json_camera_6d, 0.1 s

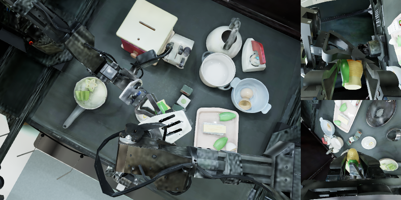R 44 51 490, 39 -12 91, -82 40 41, 31. L 32 44 488, 79 60 -7, 13 -5 99, 39. Camera 717, 0 -12 -99
{"right": {"position": [0.044, 0.051, 0.490], "rotation": [0.415, 0.908, -0.057, -0.820, 0.400, 0.409], "gripper": 0.031}, "left": {"position": [0.032, 0.044, 0.488], "rotation": [-0.594, 0.796, 0.118, 0.128, -0.052, 0.990], "gripper": 0.039}}

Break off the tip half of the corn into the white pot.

{"right": {"position": [0.067, 0.078, 0.482], "rotation": [0.424, 0.903, -0.072, -0.830, 0.419, 0.369], "gripper": 0.000}, "left": {"position": [0.031, 0.044, 0.486], "rotation": [-0.599, 0.791, 0.123, 0.132, -0.054, 0.990], "gripper": 0.000}}
